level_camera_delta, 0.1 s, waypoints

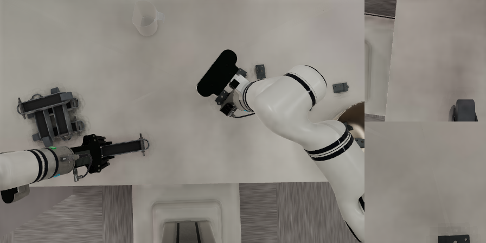R 124 657 79, -8 99 10, 60 -3 80, 15. L -188 639 -55, 35 94 5, -17 1 99, 30. Camera 720, 0 100 3, 100 0 0

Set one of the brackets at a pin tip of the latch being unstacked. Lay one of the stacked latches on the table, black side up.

R499499478497537501485 L573504486501509502470
